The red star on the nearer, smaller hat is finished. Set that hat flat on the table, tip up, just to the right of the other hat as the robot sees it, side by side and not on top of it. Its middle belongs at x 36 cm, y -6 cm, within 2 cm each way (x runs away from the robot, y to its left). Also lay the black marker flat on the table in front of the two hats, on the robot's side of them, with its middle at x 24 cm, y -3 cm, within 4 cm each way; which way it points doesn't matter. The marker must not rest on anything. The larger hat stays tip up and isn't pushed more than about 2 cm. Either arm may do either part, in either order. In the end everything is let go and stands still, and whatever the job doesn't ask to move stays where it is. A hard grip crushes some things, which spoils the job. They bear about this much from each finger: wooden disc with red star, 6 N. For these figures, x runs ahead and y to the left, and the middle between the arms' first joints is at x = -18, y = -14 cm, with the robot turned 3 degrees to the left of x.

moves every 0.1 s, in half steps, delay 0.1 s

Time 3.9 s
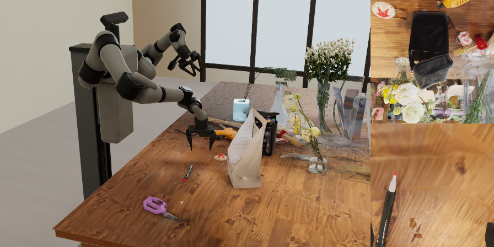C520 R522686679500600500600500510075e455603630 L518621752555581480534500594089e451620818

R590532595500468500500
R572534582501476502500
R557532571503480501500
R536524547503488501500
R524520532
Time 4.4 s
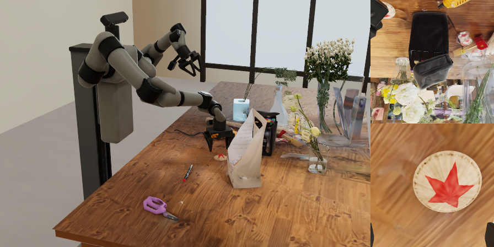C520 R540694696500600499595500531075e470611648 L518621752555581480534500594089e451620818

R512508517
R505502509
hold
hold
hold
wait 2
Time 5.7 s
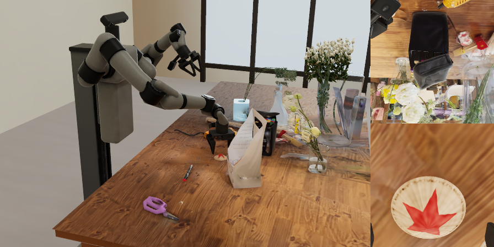C520 R542699700499600500595501532075e472615654 L518621752555581480534500594089e451620818

R498530505
R497524503
R501512502
R501504502
R501504502
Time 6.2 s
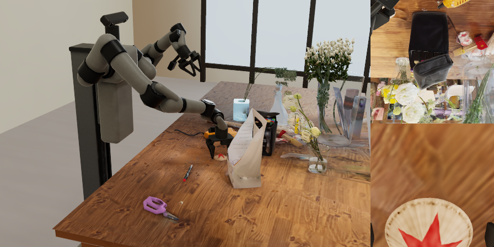C520 R542704701499600500595501532075e472618656 L518621752555581480534500594089e451620818

R501504502
R501504502
R501504502
R501504502
R501504502
R501502502499498498482
R501502502499498498482
R499502503500500500490
hold
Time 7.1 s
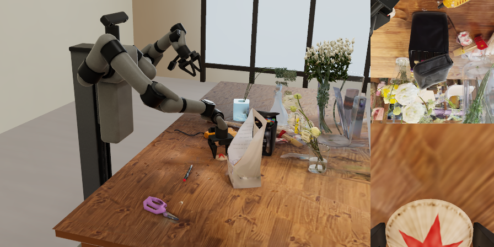C520 R542704701499600500595501532058e472618656 L518621752555581480534500594089e451620818

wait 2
R499488498
R501472496
R510462480500504500500
R525458453499510498500
R540474424497518499500
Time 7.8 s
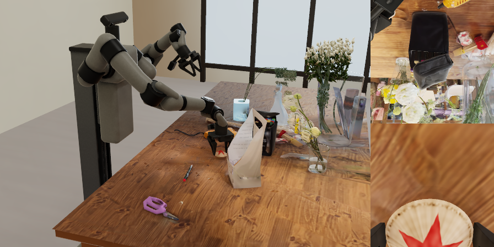C520 R543700702499600501594500533058e472616655 L518621752555581480534500594089e451620818

R548486410497520499500
R557496418498522501500
R564494430500522500500
R563496456500516500500
R552500479502508499500
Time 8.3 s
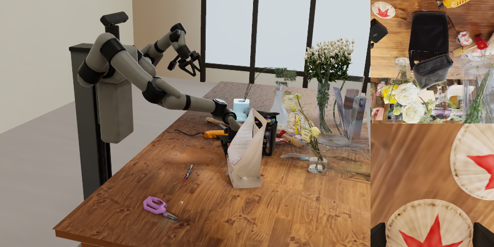C520 R556698681500600499599500515058e475613657 L518621752555581480534500594089e451620818

R532508499
R518514504
R506510506
R501502508
R504496505
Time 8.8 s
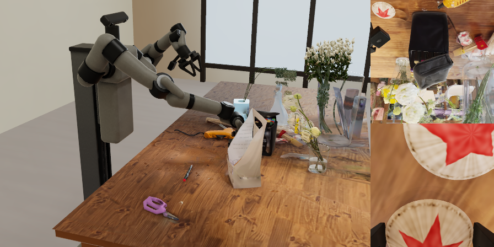C520 R562701678500600500599500513058e479612667 L518621752555581480534500594089e451620818

R506494498
R504494501
R503496501
R503498497
hold
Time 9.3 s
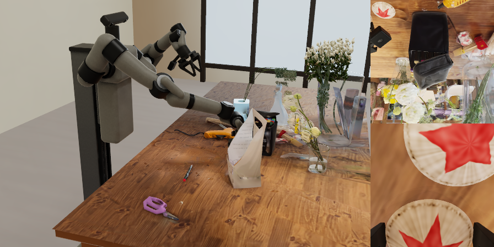C520 R562701679500600500599500513058e479612667 L518621752555581480534500594089e451620818

hold
hold
hold
R500510500
R499522498
R496530501
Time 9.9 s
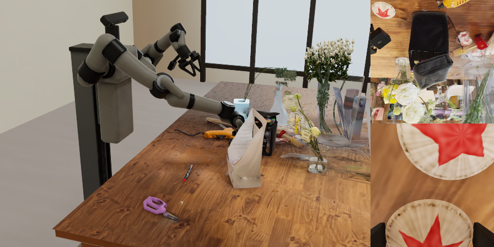C520 R563700678501600500599499513058e480612668 L518621752555581480534500594089e451620818

R493530505
R494518506
R495508508
R496504506
R496502506
